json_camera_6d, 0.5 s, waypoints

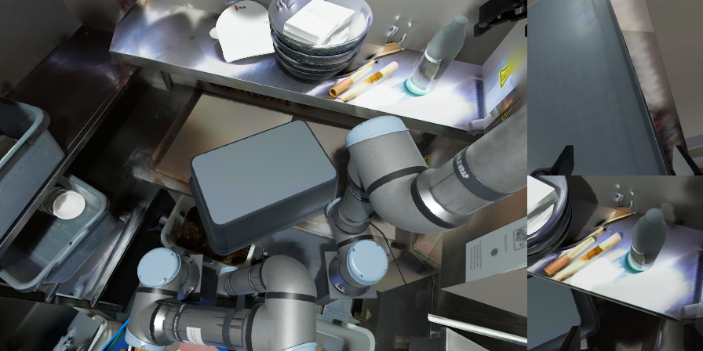R 416 -253 504, 0 2 100, 100 0 0, 88. L -5 255 1042, 11 -92 38, -32 33 89, 87. Camera 1067, -1 -48 -88
{"right": {"position": [0.416, -0.253, 0.504], "rotation": [0.003, -1.000, 0.022, 1.000, 0.004, 0.004], "gripper": 0.088}, "left": {"position": [-0.005, 0.255, 1.042], "rotation": [0.942, 0.216, 0.257, -0.317, 0.326, 0.891], "gripper": 0.087}}

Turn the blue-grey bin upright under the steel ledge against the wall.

{"right": {"position": [0.416, -0.253, 0.504], "rotation": [0.004, -1.000, 0.022, 1.000, 0.004, 0.004], "gripper": 0.088}, "left": {"position": [-0.013, 0.201, 1.069], "rotation": [0.934, 0.044, 0.354, -0.342, 0.389, 0.856], "gripper": 0.088}}
